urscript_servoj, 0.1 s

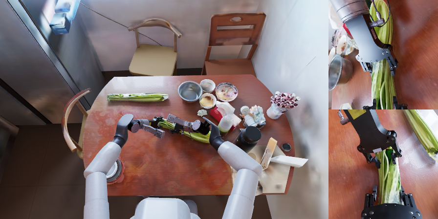R joints 71 30 -96 -60 49 12 27, 599 -77 47, 41 56 -72, 90 -38 21, 54. L joints -69 14 92 -35 -9 -23 -33, 624 -2 47, 33 -64 -69, -71 31 -63, 41. Camera 53 -20 1241, 49 -1 -87, -5 -100 -2
servoj([1.2379, 0.5318, -1.6814, -1.0447, 0.8590, 0.2170, 0.4764]) # right
rq_move(60) # right
servoj([-1.2026, 0.2397, 1.6004, -0.6125, -0.1526, -0.3957, -0.5831]) # left
rq_move(108) # left

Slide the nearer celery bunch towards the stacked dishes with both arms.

servoj([1.2366, 0.5321, -1.6826, -1.0469, 0.8586, 0.2157, 0.4781]) # right
rq_move(205) # right
servoj([-1.2032, 0.2366, 1.6004, -0.6060, -0.1530, -0.4007, -0.5858]) # left
rq_move(255) # left
